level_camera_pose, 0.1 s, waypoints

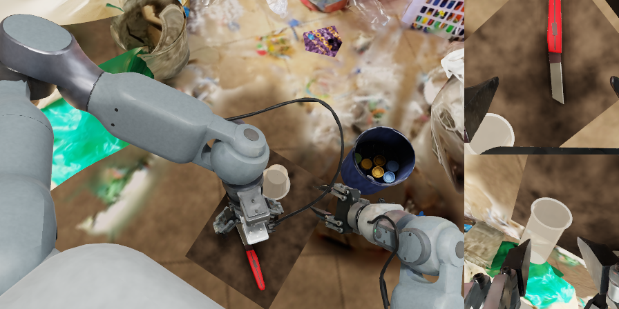R 185 931 184, -48 77 41, -14 40 -91, 46. L 40 948 110, 10 94 -32, -95 0 -30, 100. Camera 1187, 0 96 29, 100 0 0
R546733296452577541486540409046 L510737277510594468405500470100

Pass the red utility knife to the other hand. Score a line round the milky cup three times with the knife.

R545732292456579543501548412045 L511731283510595469404500470101
